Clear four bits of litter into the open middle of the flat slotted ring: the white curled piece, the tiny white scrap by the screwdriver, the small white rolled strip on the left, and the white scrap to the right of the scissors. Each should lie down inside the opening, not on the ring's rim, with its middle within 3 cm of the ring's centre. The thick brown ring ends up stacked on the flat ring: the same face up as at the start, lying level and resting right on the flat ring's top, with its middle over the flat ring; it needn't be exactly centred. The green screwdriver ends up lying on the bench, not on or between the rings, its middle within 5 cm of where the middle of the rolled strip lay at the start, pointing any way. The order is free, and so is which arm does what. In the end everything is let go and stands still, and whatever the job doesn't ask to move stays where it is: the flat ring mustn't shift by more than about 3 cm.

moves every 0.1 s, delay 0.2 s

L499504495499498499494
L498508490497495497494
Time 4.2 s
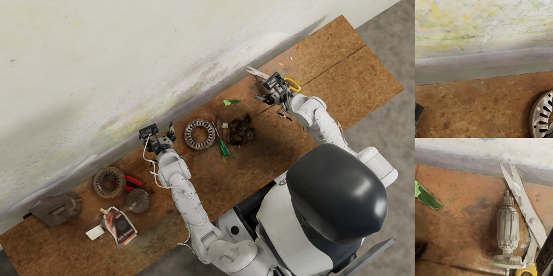C581 R561823356442556560572500570121e646820267 L449816307462555574589499546120e505812195

L496518477493490493480
L496524467491486491483
L494531458489482489468
L494536454488480487476
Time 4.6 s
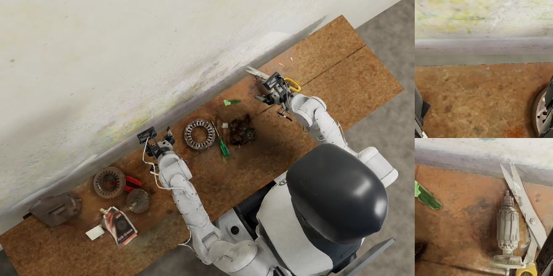C581 R561823356442556560572500570121e646820267 L448822300459563566583497555105e507812194

L494537452487479486465
L494537452487479486476
L494537456488481487470e495498495
L494537459489482488481e493498494
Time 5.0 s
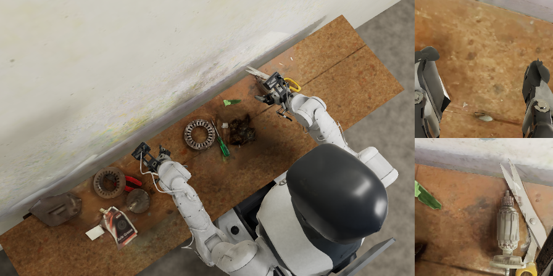C581 R561823356442556560572500570121e646820267 L445836281456581540563495578065e509813192

L494533469491488492485
L496530479494492495493
L498523487497495497500
L499516493498497498500
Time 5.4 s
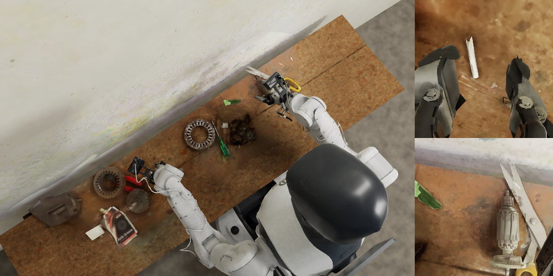C581 R561823356442556560572500570121e646820267 L443850266463591519544499590038e508813191

L500507498
L500502499e497499497
Le497499497
hold
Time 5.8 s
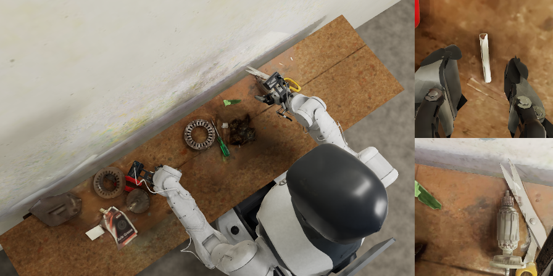C581 R561823356442556560572500570121e646820267 L443856263465592515540500591036e509813190

hold
hold
L500502501501500500491
L500506501501500500491
L500506500500500500494
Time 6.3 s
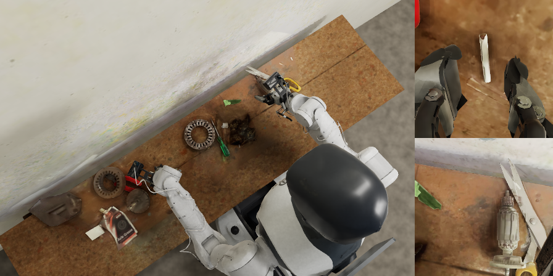C581 R561823356442556560572500570121e646820267 L443856263464592515540500591035e508813190

L501507499
L501507500
L502506500e495498495
L501506500e493498495
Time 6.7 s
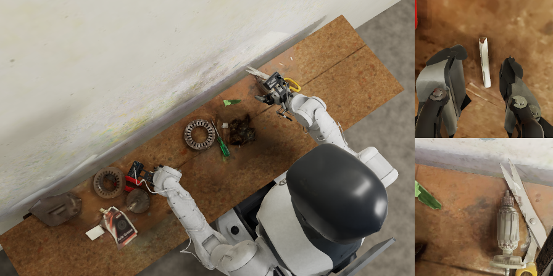C581 R561823356442556560572500570121e646820267 L443857264464592516540500591028e509813189

L499506499
L501507499
L501506499
L501505500
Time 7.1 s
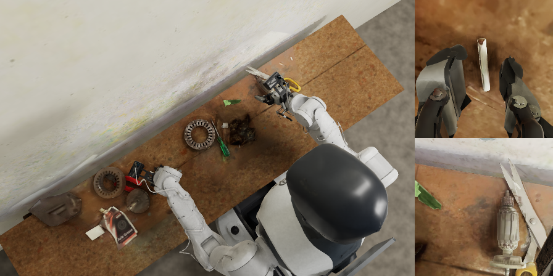C581 R561823356442556560572500570121e646820267 L443860264464592516540500591028e507812188

L501505501e495498496
L501505501e494497495
L499504498
L500505499
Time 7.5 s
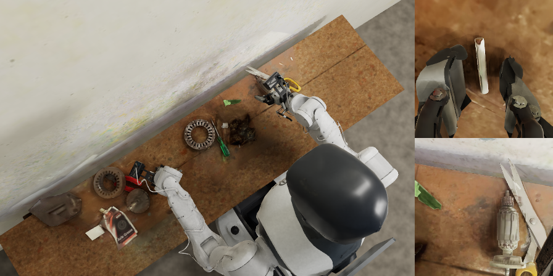C581 R561823356442556560572500570121e646820267 L443862264464592516540499592028e507812187

L500500500
L500500500500500500500
hold
hold
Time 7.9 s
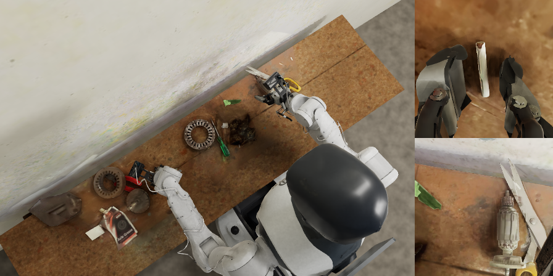C581 R561823356442556560572500570121e646820267 L442862264464592516540500591028e506812187

hold
hold
L501501500499500499472
L502501500499500499472
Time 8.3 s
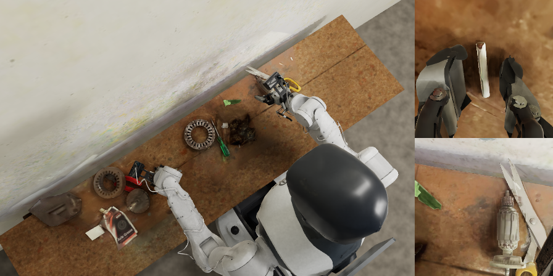C581 R561823356442556560572500570121e646820267 L442862264463592516540500591028e506812187

L502501500499500499484
L501500500500500500495
L501500500500500500495
L500500500500500500495
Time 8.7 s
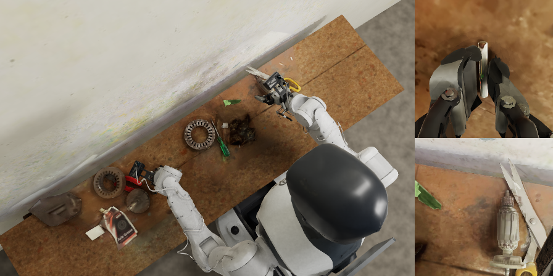C581 R561823356442556560572500570121e646820267 L443862264464592516541500591006e506812187

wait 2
L500492500
L500485500
L503472505500503501495
L508464510500505500495
L524471525501507501495e455475491
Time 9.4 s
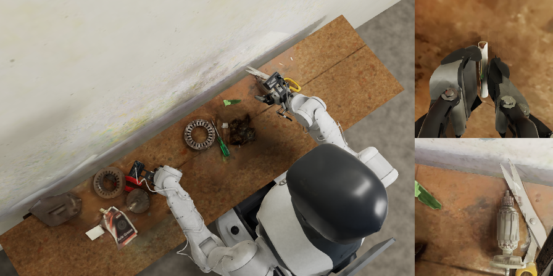C581 R561823356442556560572500570121e646820267 L444858264465592516541500591006e503811187

L534482533499510503495
L551494544499513500495
L550496546499512501495
L553499548500512501495
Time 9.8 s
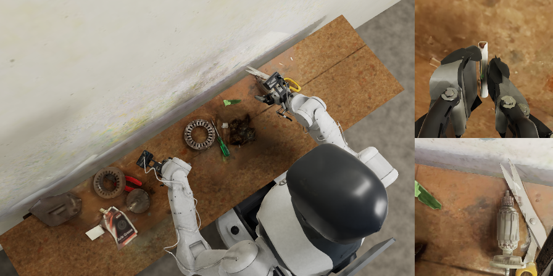C581 R561823356442556560572500570121e646820267 L455849275467592520550500587006e491804187

L553499549500512501495e502497541
L554499548500511500495
L552498548500512500495
L545505541500511500495
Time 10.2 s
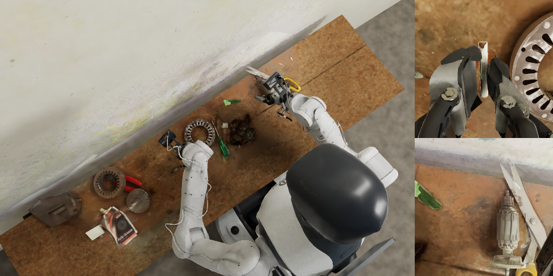C581 R561823356442556560572500570121e646820267 L476849294470592524563500577006e488801201

L538513535500509500495
L523523520500506500495
L512527510500504500495e526514504
L503525501e522513498
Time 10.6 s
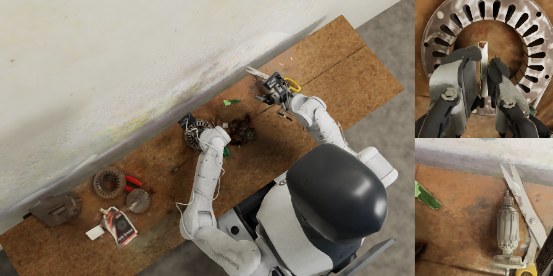C581 R561823356442556560572500570121e646820267 L493852310473592529574500568006e495802214

L504518499
L500508499
L500502500
hold
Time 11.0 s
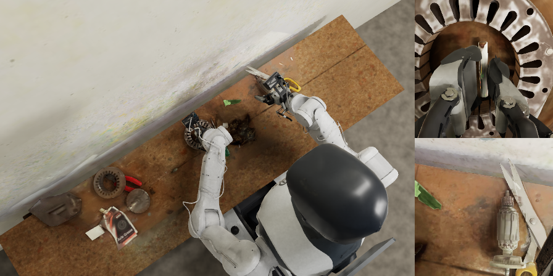C581 R561823356442556560572500570121e646820267 L495860311474592529575500566006e502805214

hold
R504502505498501499494 L501500501500500500514
R509504509497503498494 L501500501500500500512
R520507523493507496481 L500499500500500500509
R529511532489510494484
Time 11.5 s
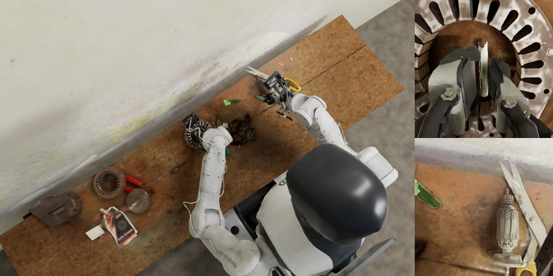C581 R562823357443557559572500569118e646820269 L495861311474592529575500566011e502806214

R538511544487513492470 L500493500e505503500
R542513548485514491478 L500486500500501500500e504502500
R543513552485515491467e499483554 L505474499500503499500
R543513552485515492477e503476556 L506464497500504499500
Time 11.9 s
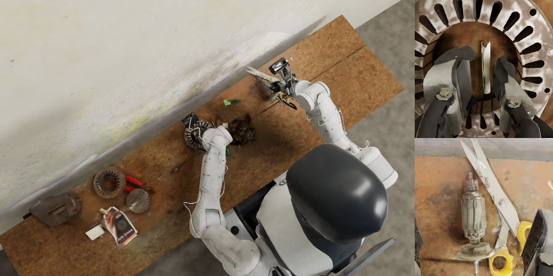C581 R574829370459573555582503558088e642818280 L495859311474592529575501566016e502805214

R544515550485514491468 L520468487500510500515
R542517547484513491478 L534478477499516500515
R534524538487511492479e511466543 L540490470498520502523
R531530531491509492489 L544496470498520500516
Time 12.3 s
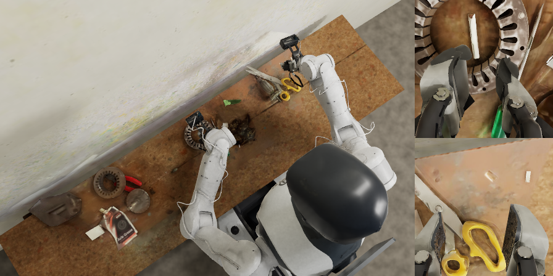C581 R591837389478588542592504539049e642810299 L502848307480593531582499558025e493801213

R516534516494505496493 L537506474498515499514
R509531510496503498500 L526511481499510500507
R503523504497502499500e500495505 L515512488499505500500
R501515502e504494505 L509510493499503500500
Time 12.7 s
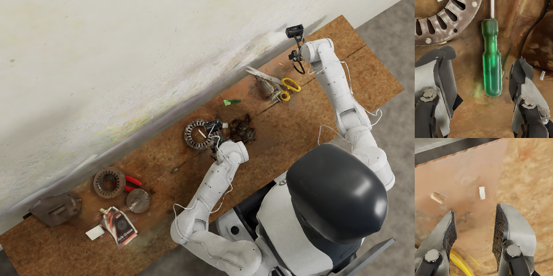C581 R601848400490594533596500528033e643801311 L518847297487594533593500537047e487797209

R503506502 L503505497
R502502500 L501502498
hold
hold
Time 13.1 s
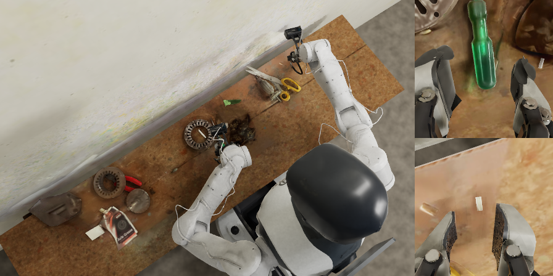C581 R602854401491594531596500527033e643800312 L521850294489594532594500533049e488799207

R501503501500500500486
R502506501500500500486
R501506500500500499491
R500506499
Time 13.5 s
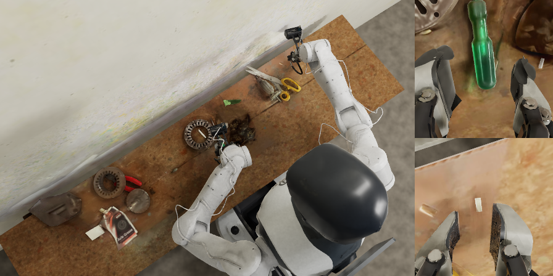C581 R602854401491594532596500527024e643800312 L521850294489594532594500533049e488799207

R500507500e505496503
R501507500e507495503
R504505501
R501505501
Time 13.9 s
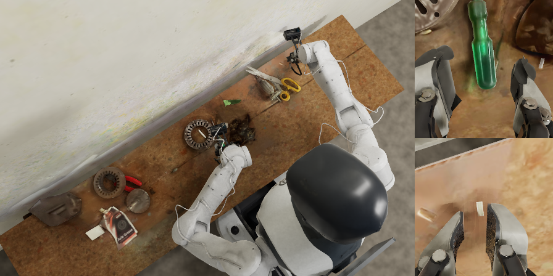C581 R602857401491594532596500527019e644799312 L521850294489594532594500533049e487799207

R500505500
R499505499
R499505499
R499505499e504496503
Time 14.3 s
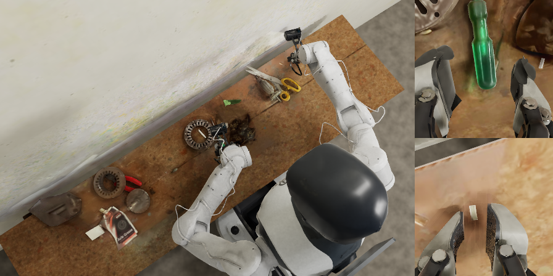C581 R603858401492594532596499527019e645799312 L521850294489594532594500533049e487799207

R499505499e505495503
R502504501
R502505500
R502506499
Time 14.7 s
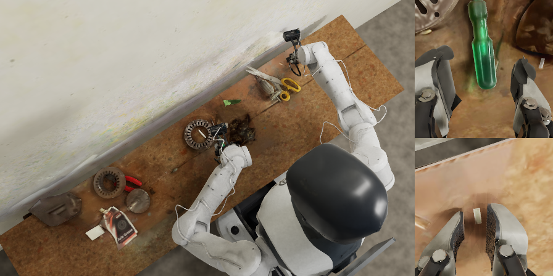C581 R602860401491594532596500527019e646798313 L521850294489594532594500533049e487799207

R500500500500500500500
R500500500
hold
hold
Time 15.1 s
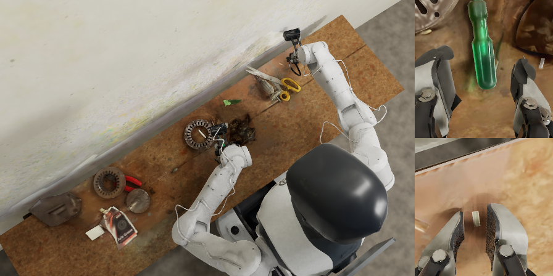C581 R602860402491594533596500527019e645798313 L521850294489594532594500533049e487799207

R501501499
R501502498499500500500
R501502498499500500495
R501502498499500500495
R501501499499500500495
R501501499499500500495
R501501500499500500495
R501501500500500500495
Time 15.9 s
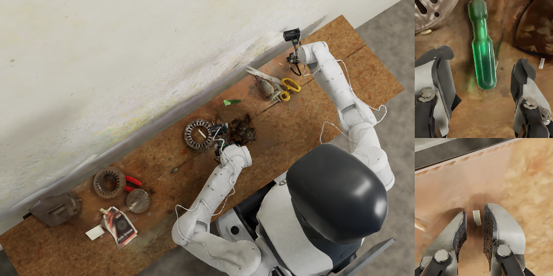C581 R602860401491594532596500527014e645798313 L521850294489594532594500533049e487799207

R501501500500500500495
R500501499500500500495
R501501500500500499495
hold
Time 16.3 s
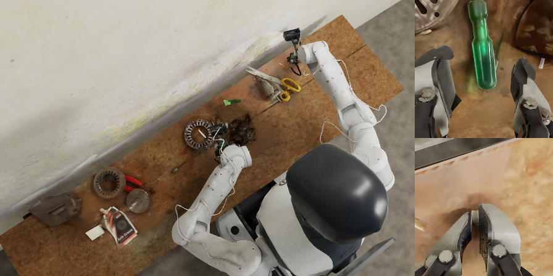C581 R602860401490594531596501527005e645797313 L521850294489594532594500533049e487799207

hold
hold
R501497499500500500508
R502494498
R502485497
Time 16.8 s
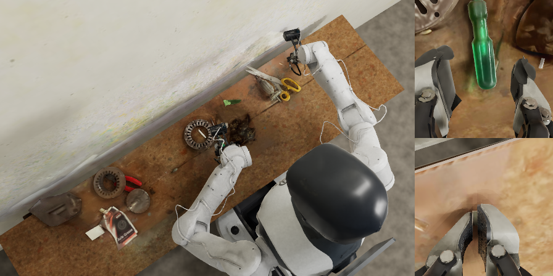C581 R602860401491595531596500528004e646797313 L521850294489594532594500533049e487799207

R502477497
R501475499e515489504
R501478500e515487506
R501487501
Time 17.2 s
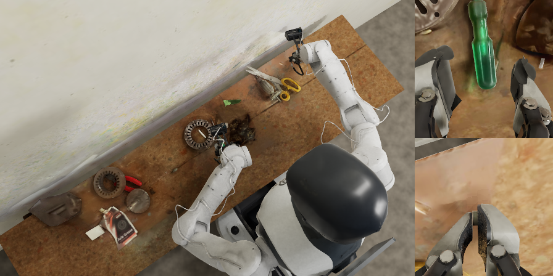C581 R603854400491595531596500527004e648796313 L521850294489594532594500533049e487799207

R499494501
R498498500
R498498500
R499499500
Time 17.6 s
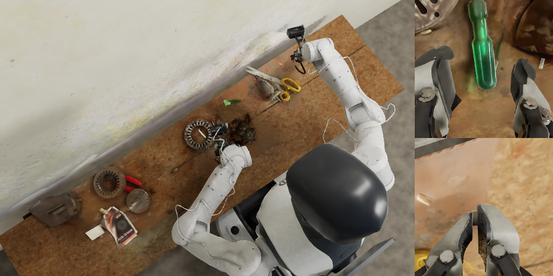C581 R604850400491595531596500527004e651794315 L521850294489594532594500533049e488799207

R499498500
R499498500
R499498501
hold
hold
R498499500
R498499500
R499499500
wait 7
L500506501
L500512501
L501521500500500500493
L502526500500500499493
L502521499499500499495
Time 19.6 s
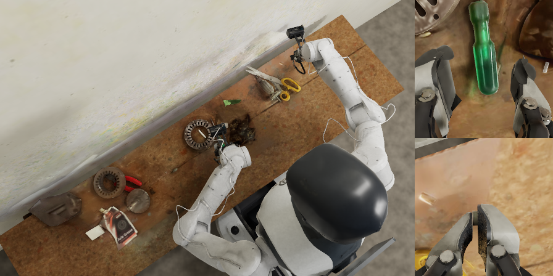C581 R603850399491595531596500528004e651794315 L521854294488594533594501533048e489800206

L501513500
L501506502500500500460
L501502500500500500460
L501500501500500500471
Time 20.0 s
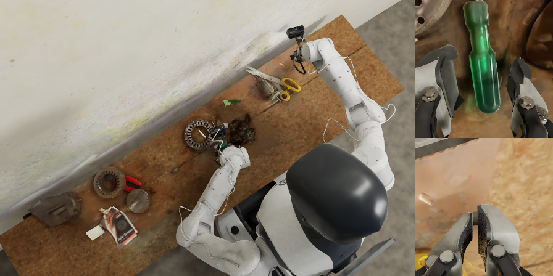C581 R603850399491595531596500528004e651794315 L521861294488594532594501533036e491802205

L501500501500500500477
L501500501500500500477
L501500500500500500477
R498494499 L501493500
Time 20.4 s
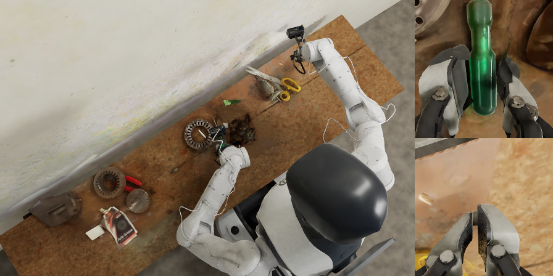C581 R603850400491595531596500528004e652793315 L521861294488594532594501533023e491802205

R496488498500498500500 L501486500
R488479492501495501500 L496471500
R481473486502493502500e513489503 L490461497
R466480475502490502500e511492502 L471468489
R457490467503488500500 L455479480
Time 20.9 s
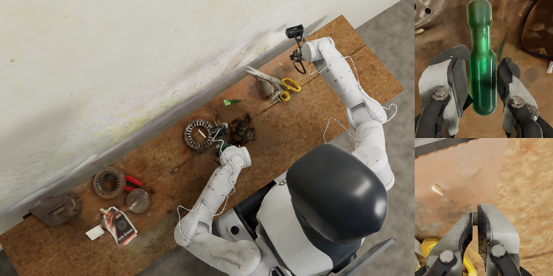C581 R600844397488594531595501531004e653793315 L521854293489595531594501533023e488800204

R447497459502488501500 L442491471501498500490
R446501457502488502500 L439496469
R445502457501487502500e490502502 L437500466e480474449
R445502457501488502500e487500505 L437499466e481469452
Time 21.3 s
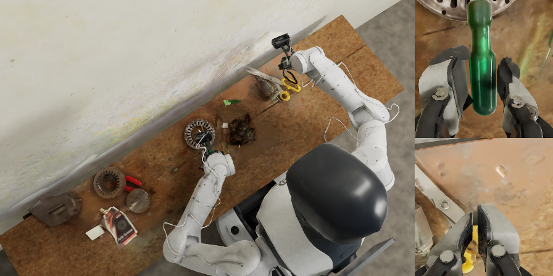C581 R583839384482593533589502545004e654792315 L503847284489594532595500533023e480793192

R445499459503488501500 L435498466500498502490
R444499458503488502500 L435499466
R444499456502487502500 L436500465
R445499457502488502500e472501506 L435499465500498501490
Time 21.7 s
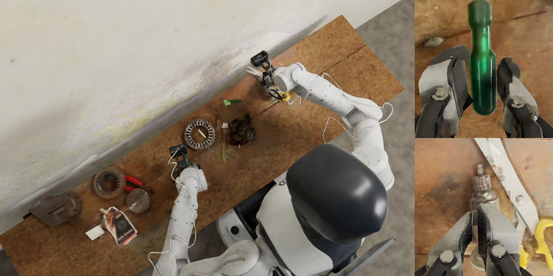C581 R561840367474591532581502559004e647794316 L478847270489594532594500533023e473782173

R444499457501488502500e470499506 L441504468
R445499459502487502500 L446510471499498501490
R445499459502488502500 L466522481
R446500458502488502500 L480529490
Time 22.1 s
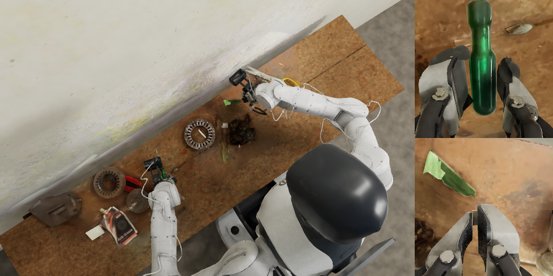C581 R539840350467590529570503572004e636796316 L455848257488594533594500534023e472772161

R446499458502488502500 L496528496
R446500458502489502500e458496497 L500523498
R445500458502489502500e457493495 L501514501
R446499459503488501500 L501508501
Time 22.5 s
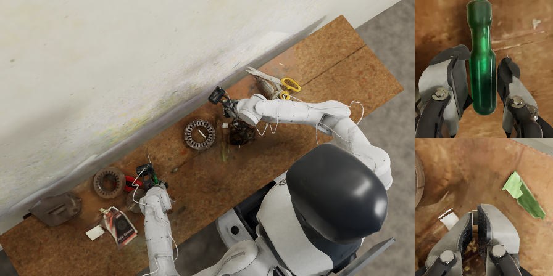C581 R518840333459588525557503582004e620798314 L447858253487594531594501535023e473773161

R449502460503488501500 L500503501
R451505462503489502500
R466521474502491501500
R479533483501492500500
